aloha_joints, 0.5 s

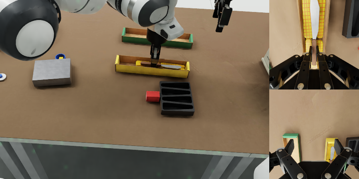R joints 24 6 -19 -111 3 114 99, 570 -312 175, -1 -1 -100, -100 6 1, 87. L joints -48 34 1 -88 1 121 50, 499 -97 38, -2 1 -100, -100 7 2, 12. Camera -246 -17 721, 66 -1 -75, 3 -100 4
[-0.832, 0.590, 0.010, -1.539, 0.019, 2.111, 0.874, 0.13, 0.424, 0.100, -0.332, -1.933, 0.057, 1.992, 1.725, 1.00]

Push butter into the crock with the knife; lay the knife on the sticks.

[-0.832, 0.573, 0.011, -1.580, 0.027, 2.154, 0.869, 0.31, 0.424, 0.100, -0.332, -1.933, 0.057, 1.992, 1.725, 1.00]
